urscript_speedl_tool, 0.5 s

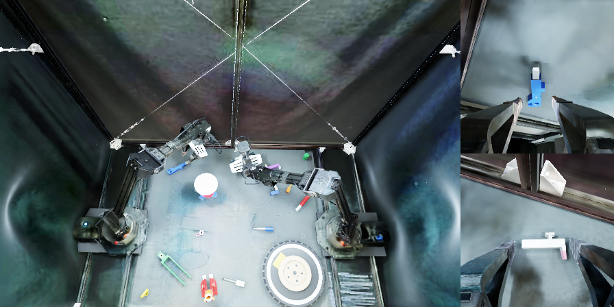R 73 1225 572, -24 71 67, 94 0 34, 63. L -185 1178 549, -42 87 -28, 56 0 -83, 35. Camera 1238, 2 90 44, 100 -2 0

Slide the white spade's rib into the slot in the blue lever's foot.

speedl(in_tool([0.001, -0.002, 0.000, 0.00, 0.00, 0.00]), a=5) # right
rq_move(223) # right
speedl(in_tool([0.031, -0.001, 0.044, 0.00, 0.01, 0.00]), a=5) # left
rq_move(112) # left
